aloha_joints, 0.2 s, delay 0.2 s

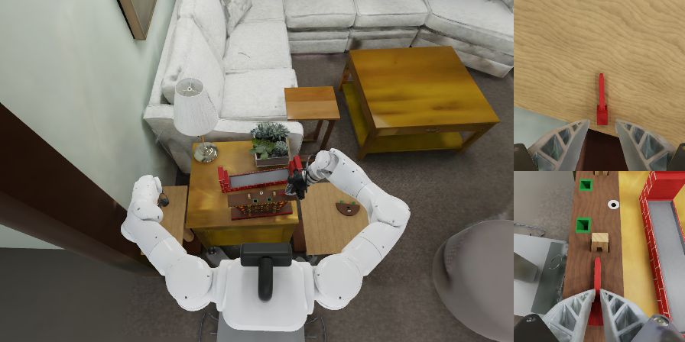R joints -7 -41 -9 -79 34 8 63, 451 -132 220, -5 51 -86, 99 11 1, 12. L joints 11 -42 51 -42 -39 13 -50, 390 563 56, -11 24 -97, -90 -43 0, 26. Camera -98 8 1389, 50 1 -87, 0 -100 -1
[0.196, -0.739, 0.895, -0.728, -0.678, 0.233, -0.874, 0.24, -0.123, -0.716, -0.157, -1.372, 0.598, 0.134, 1.102, 0.11]

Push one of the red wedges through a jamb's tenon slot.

[0.196, -0.739, 0.895, -0.728, -0.678, 0.233, -0.874, 0.23, -0.125, -0.738, -0.160, -1.374, 0.596, 0.157, 1.090, 0.00]
